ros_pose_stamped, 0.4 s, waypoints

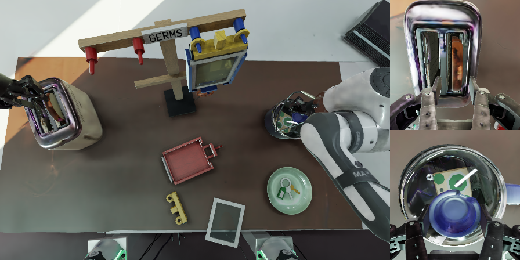R 619 -423 136, 4 -13 -99, -66 -75 7, 64. L 635 490 257, 0 1 -100, 47 -88 -1, 46. Camera 470 4 763, 15 -2 -99, 0 -100 2
right_pose: {position: {x: 0.6195, y: -0.4233, z: 0.1362}, orientation: {x: 0.934, y: -0.351, z: 0.043, w: 0.052}}
right_gripper: {position: 0.0637}
left_pose: {position: {x: 0.6346, y: 0.4905, z: 0.2573}, orientation: {x: -0.971, y: -0.241, z: 0.001, w: 0.005}}
left_gripper: {position: 0.0460}

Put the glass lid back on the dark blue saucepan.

right_pose: {position: {x: 0.6228, y: -0.4222, z: 0.1375}, orientation: {x: 0.934, y: -0.352, z: 0.042, w: 0.050}}
right_gripper: {position: 0.0234}
left_pose: {position: {x: 0.6345, y: 0.4905, z: 0.2573}, orientation: {x: -0.971, y: -0.241, z: 0.001, w: 0.004}}
left_gripper: {position: 0.0459}
